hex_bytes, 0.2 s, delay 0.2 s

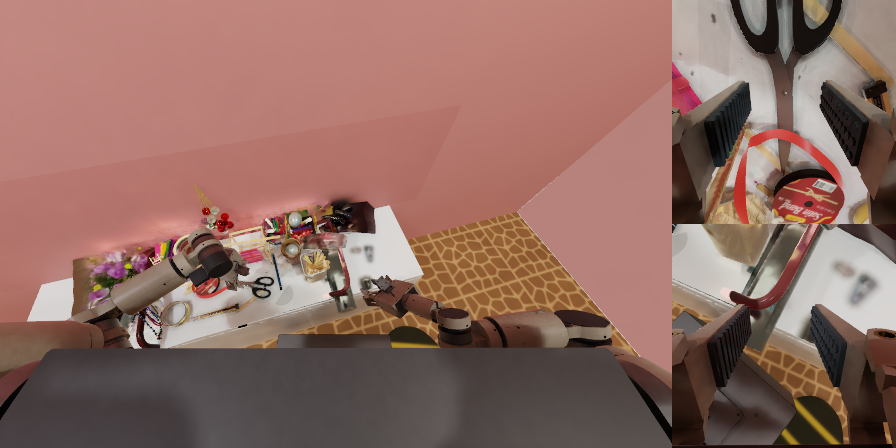R 108 714 214, -37 82 44, 76 0 65, 40. L -334 816 272, 0 100 0, -17 0 -99, 46. Base. Head 0 58. Camera 878, 0 85 53, 100 0 0

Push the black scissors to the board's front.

800800800800800800793800800800800800800659800800800800800
